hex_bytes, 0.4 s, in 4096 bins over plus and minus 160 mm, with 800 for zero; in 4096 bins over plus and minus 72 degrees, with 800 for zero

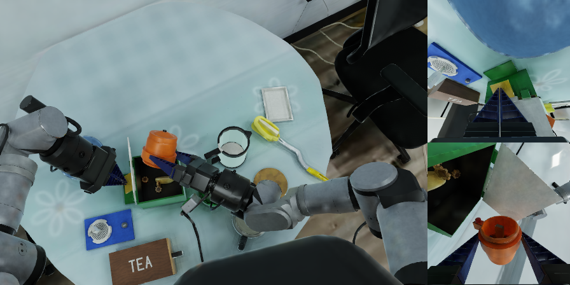R -135 715 261, -92 1 40, -23 -83 -51, 86. L -249 806 216, 39 91 -13, 31 0 95, 4. Camera 867, 0 92 38, 100 0 0

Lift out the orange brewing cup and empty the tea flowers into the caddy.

8217F97FD8008017A94D7800800800800800800F5F
